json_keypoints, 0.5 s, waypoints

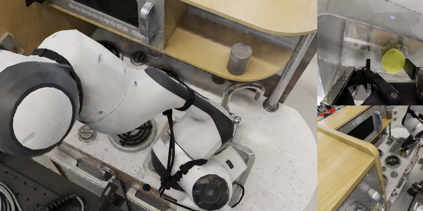R 588 -243 -47, 43 16 -89, -35 94 0, 66. Camera 228 -311 906, 42 25 -87, 51 -86 0
{"arm": {"points": [536.3, -262.2, 59.9, 603.6, -283.4, -46.4, 573.2, -202.6, -46.7]}}

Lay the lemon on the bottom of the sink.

{"arm": {"points": [516.8, -270.1, 173.5, 583.7, -290.9, 66.9, 553.1, -210.3, 66.9]}}
